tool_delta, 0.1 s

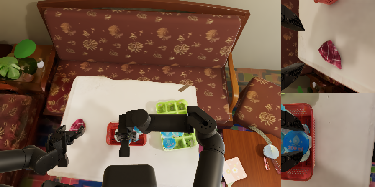R -82 1131 283, -1 100 0, -100 -1 1, 53. L -359 1078 336, 1 77 64, -100 -1 2, 85. Camera 1220, 0 90 45, 100 0 0

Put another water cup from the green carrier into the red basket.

R500499511500500500489 L500500500500500500501
